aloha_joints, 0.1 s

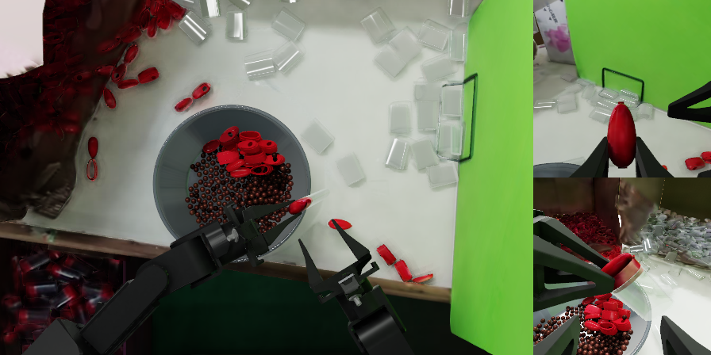R joints -23 23 29 -101 -30 -1 26, 532 -103 221, 86 50 -12, 50 -86 5, 56. L joints 57 -20 -67 70 59 -20 -8, 573 -59 226, 43 -89 -15, -90 -44 2, 18. Camera 563 -22 1298, 6 0 -100, -2 -100 0
[0.999, -0.353, -1.162, 1.226, 1.026, -0.342, -0.141, 0.18, -0.409, 0.408, 0.498, -1.756, -0.517, -0.016, 0.446, 0.56]

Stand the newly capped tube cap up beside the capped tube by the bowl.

[1.060, -0.334, -1.192, 1.195, 1.046, -0.338, -0.269, 0.03, -0.448, 0.425, 0.537, -1.728, -0.419, -0.019, 0.484, 0.56]
